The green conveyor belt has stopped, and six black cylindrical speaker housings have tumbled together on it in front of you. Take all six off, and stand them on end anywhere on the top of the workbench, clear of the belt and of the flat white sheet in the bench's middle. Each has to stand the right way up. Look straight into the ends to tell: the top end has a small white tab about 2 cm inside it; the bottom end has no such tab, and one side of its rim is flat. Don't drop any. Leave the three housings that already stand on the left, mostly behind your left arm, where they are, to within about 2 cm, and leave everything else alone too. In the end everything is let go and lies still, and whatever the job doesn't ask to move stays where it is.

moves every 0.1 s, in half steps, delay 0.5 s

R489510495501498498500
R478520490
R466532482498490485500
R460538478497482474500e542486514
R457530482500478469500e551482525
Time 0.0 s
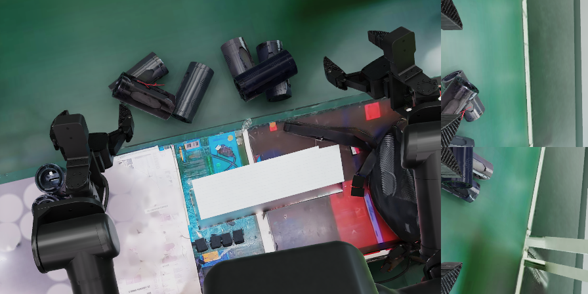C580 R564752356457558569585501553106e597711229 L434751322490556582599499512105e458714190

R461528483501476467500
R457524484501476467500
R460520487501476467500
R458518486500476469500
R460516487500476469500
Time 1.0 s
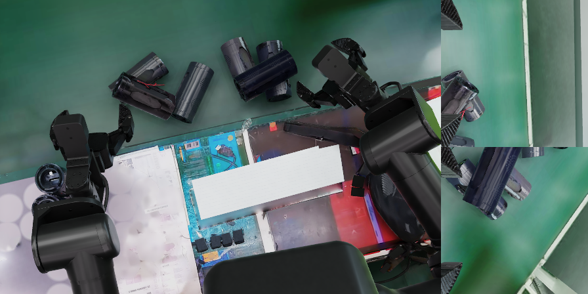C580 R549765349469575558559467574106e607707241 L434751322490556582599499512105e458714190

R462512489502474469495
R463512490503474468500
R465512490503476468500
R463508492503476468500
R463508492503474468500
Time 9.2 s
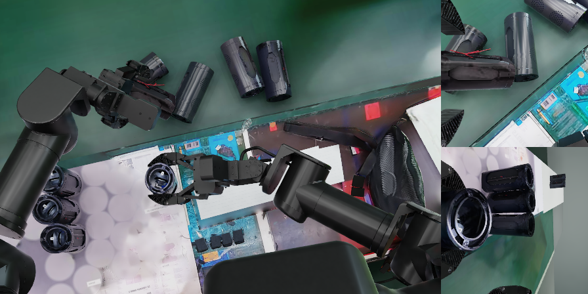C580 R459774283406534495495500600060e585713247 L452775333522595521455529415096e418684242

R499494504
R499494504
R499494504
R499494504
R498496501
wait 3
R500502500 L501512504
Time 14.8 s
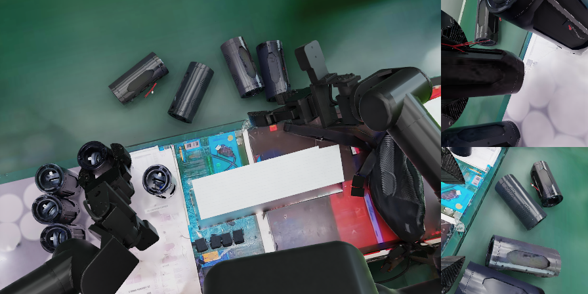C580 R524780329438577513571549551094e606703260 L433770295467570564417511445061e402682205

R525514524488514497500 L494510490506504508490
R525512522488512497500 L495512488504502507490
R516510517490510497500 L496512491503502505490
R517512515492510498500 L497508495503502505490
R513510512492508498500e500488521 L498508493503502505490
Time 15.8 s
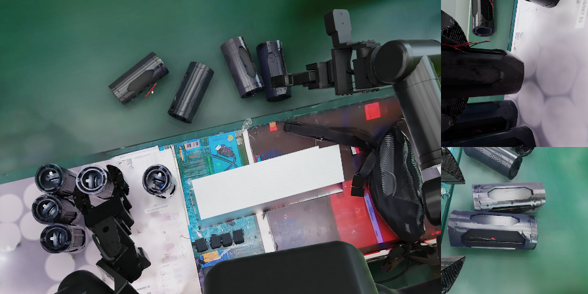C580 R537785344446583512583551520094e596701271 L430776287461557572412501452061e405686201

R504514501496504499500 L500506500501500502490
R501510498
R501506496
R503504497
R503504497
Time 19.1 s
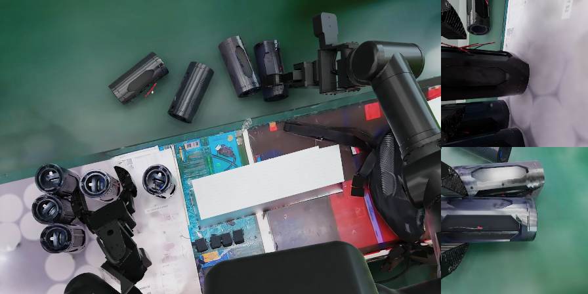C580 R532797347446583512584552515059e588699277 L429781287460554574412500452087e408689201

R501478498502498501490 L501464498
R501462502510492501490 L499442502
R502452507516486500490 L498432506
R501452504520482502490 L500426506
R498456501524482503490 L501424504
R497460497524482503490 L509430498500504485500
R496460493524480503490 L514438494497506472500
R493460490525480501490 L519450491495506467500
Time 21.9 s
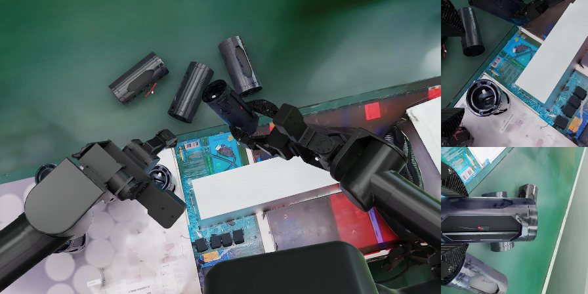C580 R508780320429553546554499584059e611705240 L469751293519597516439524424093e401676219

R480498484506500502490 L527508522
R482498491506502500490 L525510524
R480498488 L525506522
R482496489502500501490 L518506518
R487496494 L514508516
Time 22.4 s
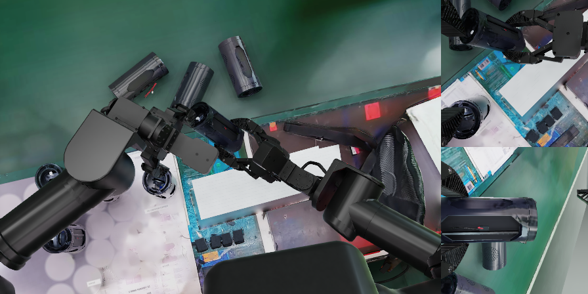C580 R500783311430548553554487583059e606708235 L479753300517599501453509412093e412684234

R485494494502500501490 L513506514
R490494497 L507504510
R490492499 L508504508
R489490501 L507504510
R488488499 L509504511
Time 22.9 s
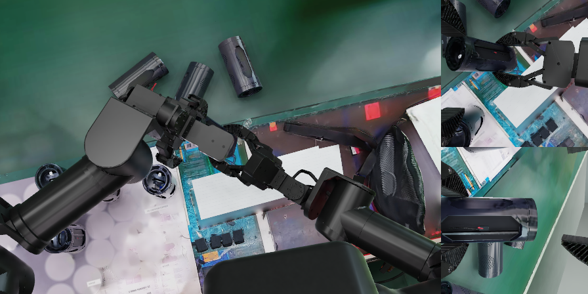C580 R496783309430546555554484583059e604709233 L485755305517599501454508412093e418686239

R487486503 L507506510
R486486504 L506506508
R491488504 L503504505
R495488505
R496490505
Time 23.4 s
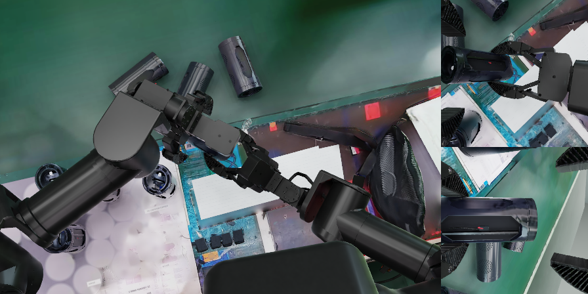C580 R495783308430546555554483583059e603709233 L487756307517599501454508412093e420687242

R496492505
R496494505e496502493
R496494505
R499496504
R501496502
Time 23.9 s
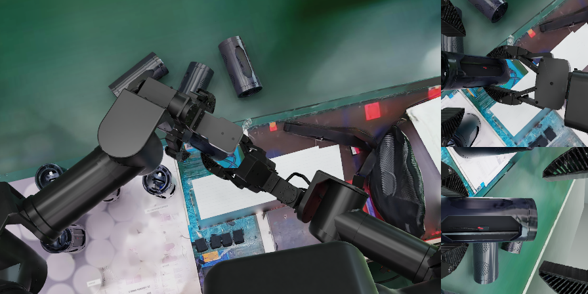C580 R493782307430546555554483583059e602710233 L488757308517599501454508412093e421687242

R499496502
R499496502
R499496502
R498496501
R498496501
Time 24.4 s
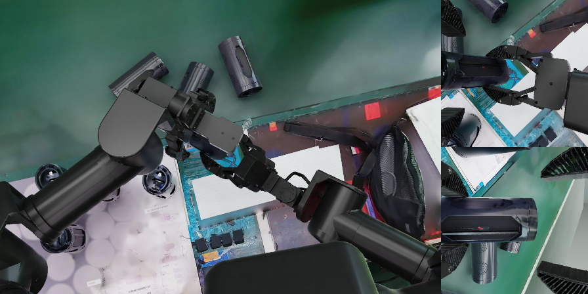C580 R493781308430546555554483582059e602710232 L488757308517599501454508412093e421687243

R499496502
R499496502
R498496501
R498496501 L498512501
R498496501 L496526505
R498496501 L495544505
R498496501 L496556505
R499496502 L495560503
L495558503
L496548501
L496540501
L498528499
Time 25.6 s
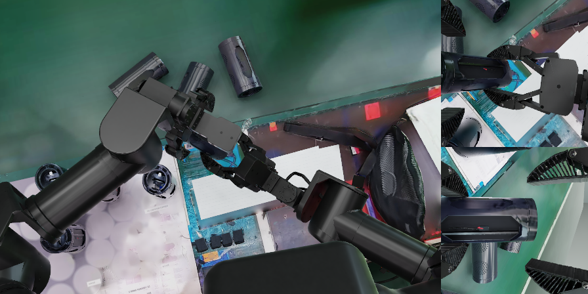C580 R493781308430546555554483582059e602710232 L487764310517599501454509412093e423688243

L497520497
L499510498500500500460
L501504498500500500460
L501502498500500500460
L501502496500500500460
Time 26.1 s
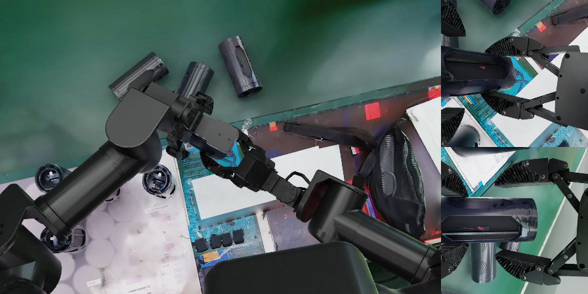C580 R493781308430546555554483582059e602710232 L486775311516599501454509412093e426690243

L501502496498500499471
L501502496498500499471
L501502496500500500471
R500498500502502501530
R500498500502502501530
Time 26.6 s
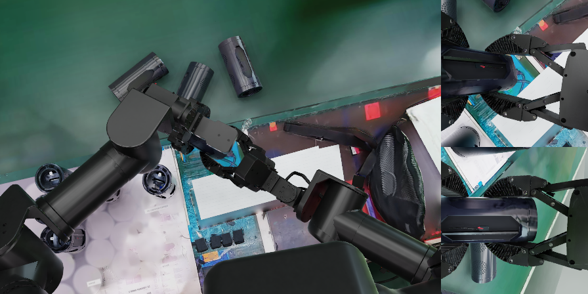C580 R493781308430546555554483582059e602710232 L486776311516599501454509412060e426691243

R501500498500500500527 L499502496
R502506494498500499512
R512500487499498496500 L491486504
R523492477500496494500 L484472506499500498490
R532486476506486485500 L478458512497510489490
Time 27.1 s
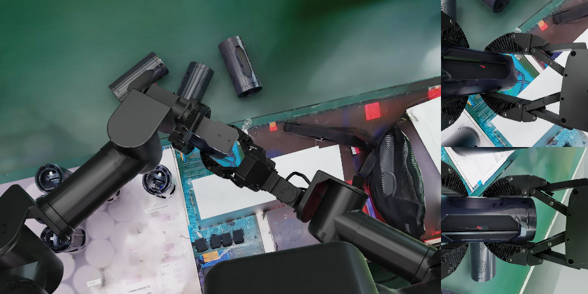C580 R493780309430545556555483582077e602710232 L486776311516599501454509412060e426691243

R536486477513478477500 L475450516496518478490
R533484486514476473500 L467454514494520476490
R527484493514474473500 L469460506495520474490
R523484508514474473500 L477464493497522472490
R525486515514474473500 L477466487497522472490
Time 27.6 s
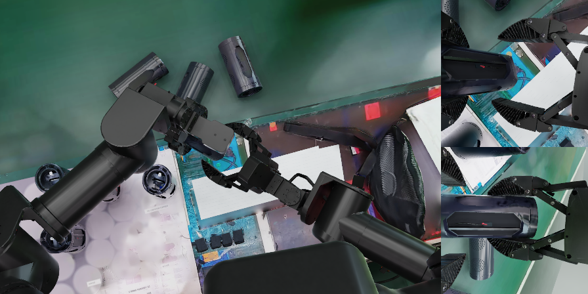C580 R496777306430547554550479584089e607707233 L484772311520598498451509413060e424689243

R521486521516474473500 L477466479500522471490
R520488524516474473500 L478466473502522471490
R520490526516474473500 L479468465504522472490
R519492530516474473500 L482468462506522473490
R519494530514474473500 L480470453510520474490
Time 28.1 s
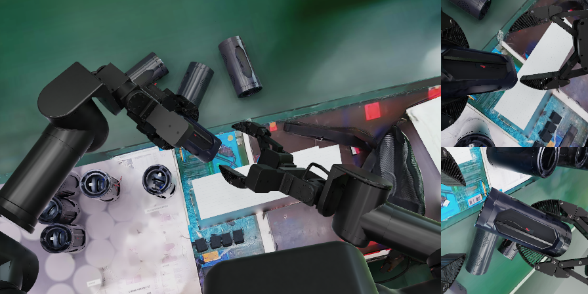C580 R503773305431557544523459588089e616701240 L479762309542590487437519425060e418683243

R518494532515474475500 L482472447514520473490
R517494536515474475500 L482474439517518478490
R517498536516474473500 L484476439519516483490
R514498537515474475505 L485476435524514488490
R515498535515474475505 L487478436527512493490
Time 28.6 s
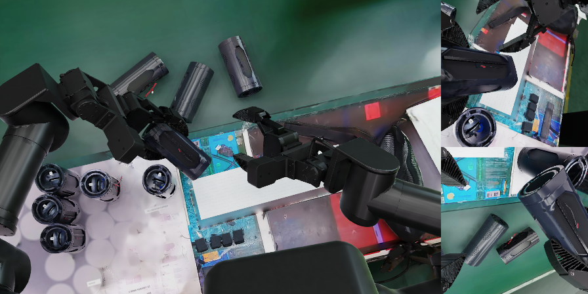C580 R507770311435567536490446583089e620696252 L475753299560577480430540441060e415682241

R518500540515474475505 L484482433529510500490
R516500540515474475500 L485486434532510503490
R517502542516474473500 L485496435533508509490
R515502542515474475500 L484502439534506514490
R515504544517474476500 L484512448533506516490
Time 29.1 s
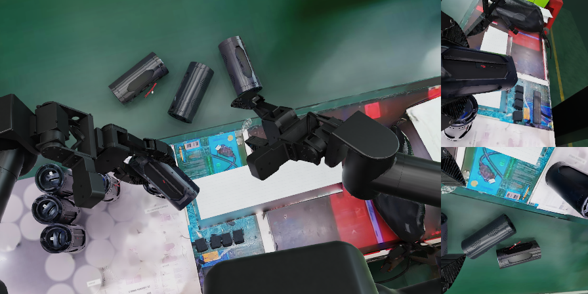C580 R510768319442576531459440569091e620692263 L470748283567573485429558461060e407680227

R513504543517474476500 L483522456532506519490
R509504540515472477500 L486530469529504521490
R511504543515472477500 L490534476527504522490
R512508545517474478500 L494536486525504524490
R509510542517474478500 L497536489525504524490
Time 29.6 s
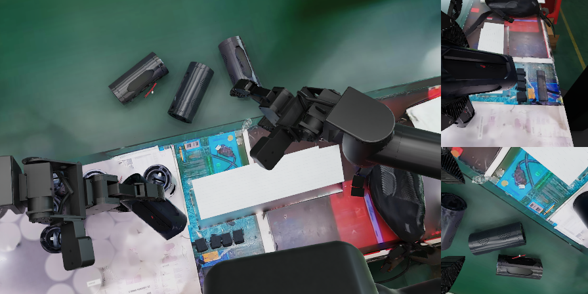C580 R513768328452583529431444547094e617687273 L465749269558581505420558484060e398674204

R509514540517474478500 L498534493524502525490
R509514542517474478500 L500536494522502527490
R508520540517474478500 L505534495522502527490
R506522539519472478500 L505532497522502527490
R503528532519472478500 L508532494520502526490
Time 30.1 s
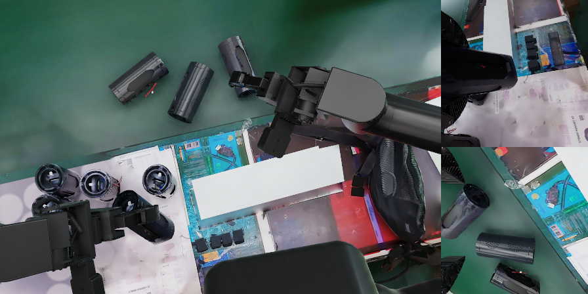C580 R515770336462588530413455519094e612684281 L460758266539588526409541500060e395666191

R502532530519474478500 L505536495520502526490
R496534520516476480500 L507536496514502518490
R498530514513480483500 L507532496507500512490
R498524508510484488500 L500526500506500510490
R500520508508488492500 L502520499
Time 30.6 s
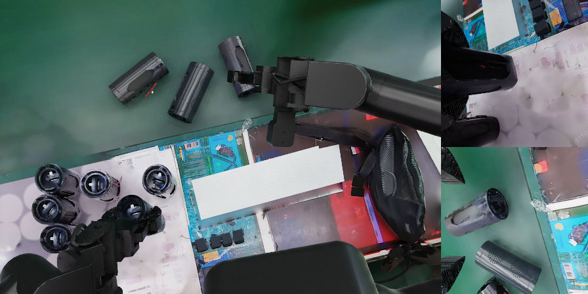C580 R517775345471589535404472490094e605682287 L457767267515588544401513507060e398669186

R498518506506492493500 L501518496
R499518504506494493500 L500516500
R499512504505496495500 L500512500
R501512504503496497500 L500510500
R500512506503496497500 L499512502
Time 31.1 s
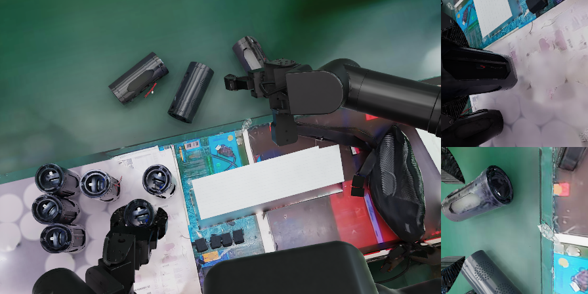C580 R516781348475588541405487470094e598682290 L458774267505585552400501509060e402677183

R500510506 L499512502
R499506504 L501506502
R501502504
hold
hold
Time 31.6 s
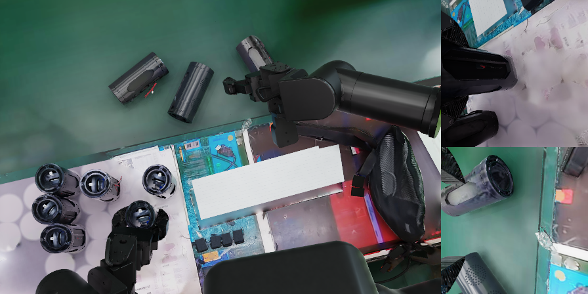C580 R516784349477587543406492466094e596683291 L458777267505586552400501509060e403679183

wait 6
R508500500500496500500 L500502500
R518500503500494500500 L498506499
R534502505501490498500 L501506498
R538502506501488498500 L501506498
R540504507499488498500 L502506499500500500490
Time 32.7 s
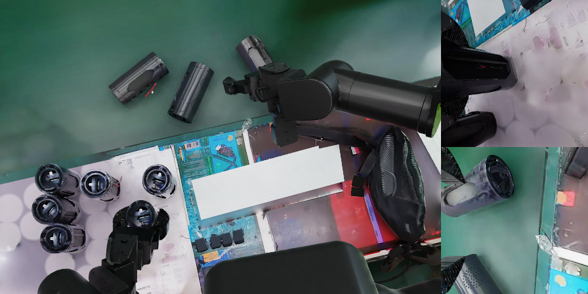C580 R516785349477587543406492465094e596683291 L458778267505585552400501509060e404680183

R540504507498488499500 L501508498
R539508509500490500500 L501506498
R541514509501490498500 L501506498
R529524506501492498500 L501506498
R523528508501494498500 L501506498
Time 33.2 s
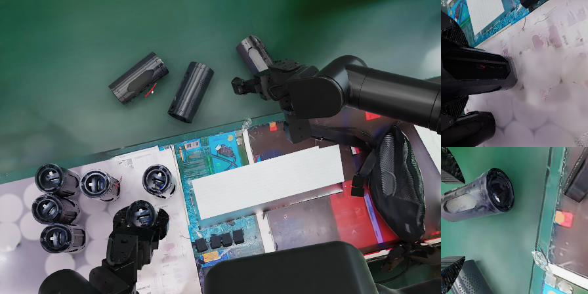C580 R521785350473587540410492457094e599681291 L458779267505585552400500509060e404680183

R509534507 L501504498
R501540504 L502504499
R498540501 L502504499
R498540501 L501504498
R498534501
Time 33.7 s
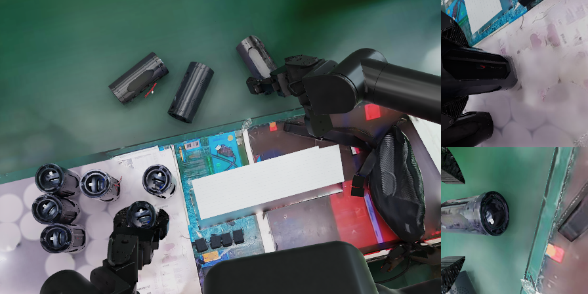C580 R528789353470587539414493449094e601680291 L458780267505585552400500509060e405681183

R498530499
R500522500
R501518498
R501510498498500499460 L501502498500500500529
R501506496498500499460 L501502498499500502529
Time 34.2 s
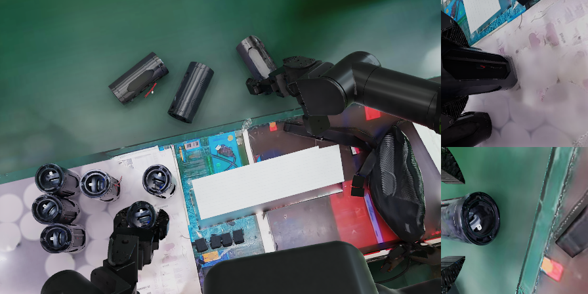C580 R527797354469587538415493448094e596683291 L458781267505585552400500508060e405681183

R501504496498500499460 L501502498500500500526
R501502496500500500460 L501502496500500500512
R501502496500500500470 L499502498
R501502496500500500469 L499502496
R503502497500500500469 L499502496
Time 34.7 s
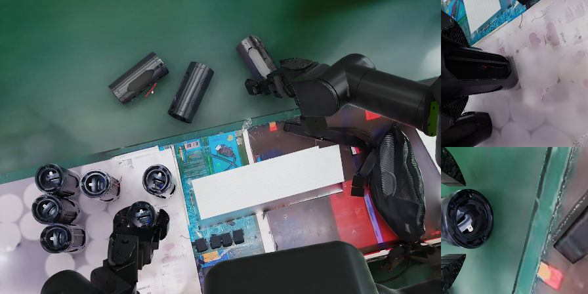C580 R527800355470587538415493449072e592685291 L458781267504585552400500508076e405681183

R503502497 L499502496
R503486497 L500490494
R504470495 L500478492
R504446495497500503490 L502462501501502498500
R502430494495498505490 L504452509501506496500
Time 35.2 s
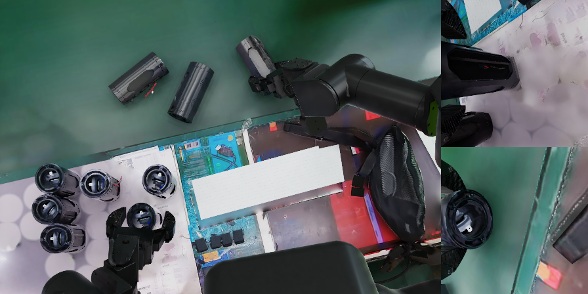C580 R527800355470587538415493448062e594684291 L458781267504585553400500508088e405681183

R502428484487494509490 L503450526504510495500
R501430473479492515490 L504452538504512493500
R505434466475492514490 L502456546504512493500
R506436464474492511490 L500460550504512495500
R503440459474492509490 L499464554505512497500
R506444458475492508490 L498466558505512497500
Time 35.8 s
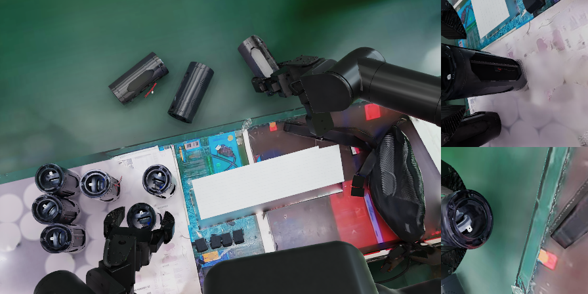C580 R528789350466589531416487447062e601679292 L459772269509584553401503512088e402677184

R505448452476492504490 L496472559505512497505
R506450450475494501490 L493474560504512499505
R505454445475496501490 L491480560504512501505
R507458446473496499490 L490480564504512501500
R510462443474498497490 L488486563503512503500
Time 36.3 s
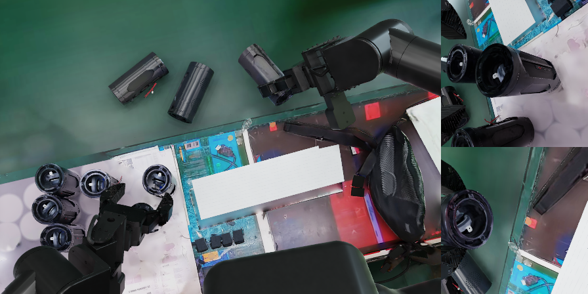C580 R529776338456590506423466447062e607670294 L460763280520582553403508523088e399675189

R506466443474498495490 L488490563501512502500
R507470438473500494490 L487494561501512504500
R507474438473500492490 L482496564502510507500
R508478434472502490490 L483502560500510506500
R509480432472502488490 L483506560500512506500
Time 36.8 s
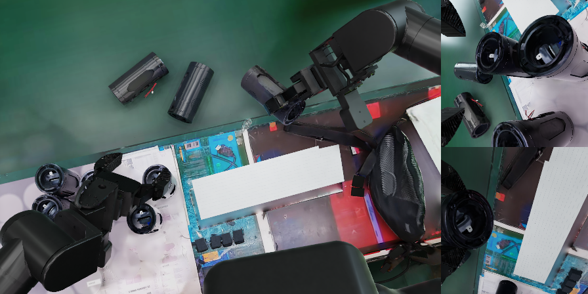C580 R531765322457589482424454453062e608666295 L459758295526581553406507535093e400678198

R511484432473504486490 L481510559500512508500
R509488430471506486490 L480514557499512510500
R510492428471508484490 L478520554497512512500
R512496427471508484490 L477522552497512512500
R512500427469510483490 L478526550497512512500
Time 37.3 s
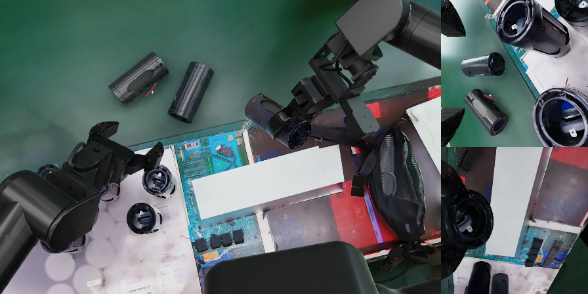C580 R533759305464585461420450467062e606665297 L456758310528581551411503545093e403682210

R512504427470514481490 L476528547496512513500
R512510427471514479490 L477532545496512515500
R515512425470516481490 L475534543496512515500
R514518429471518479490e511526482 L477540539495514517500
R511518430471518479490 L475542537495514519500
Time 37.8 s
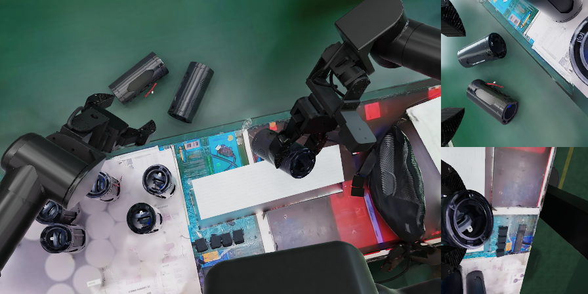C580 R535757287471576442411456486062e606666296 L451763323526585546417496555093e407683224

R510524436470520481490 L478544533493512519500
R511528441472520482490 L477544529493510519500
R508520463484512489490 L487528517495506511500
R504520470486512490490 L491522510496504507500
R501522475482516489490 L489524509495506509500
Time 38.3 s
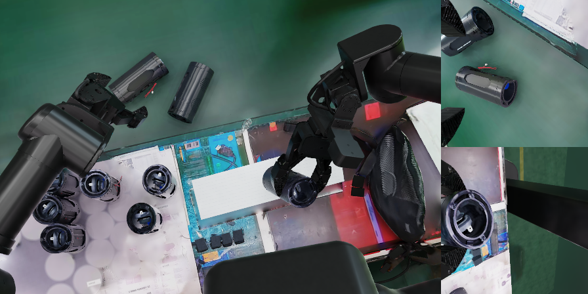C580 R537760271474565429404472510062e607670294 L446772334519590540425486565093e412682237

R508524473484512489490 L492522508495506509500
R504520478488510492490 L492518506496504507500
R500518485490510493490 L492516506498502508500
R502518486490508493490 L495516505498502506500
R503510490493504496490 L497510503
